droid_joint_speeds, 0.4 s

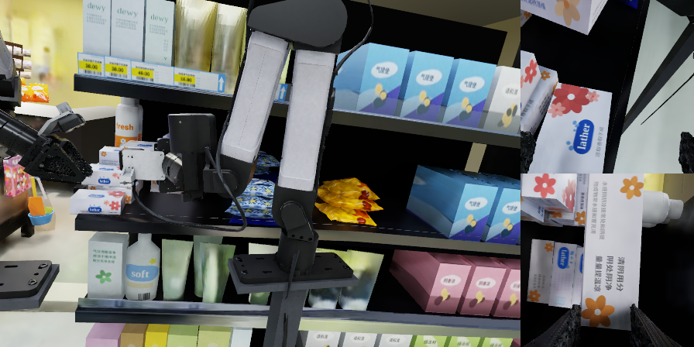R joints 65 91 10 72 51 -86, 248 -16 129, 97 23 -8, 7 8 99, 32. L joints 13 104 57 -64 56 105, 253 142 84, -3 -86 -51, -99 -5 15, 94. Camera -415 -3 282, 92 -32 -24, -29 -95 14

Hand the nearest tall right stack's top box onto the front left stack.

[0.10, -0.13, -0.03, -0.25, -0.13, 0.04, 0.71, -0.07, 0.06, -0.09, 0.06, 0.09, 0.06, 0.00]
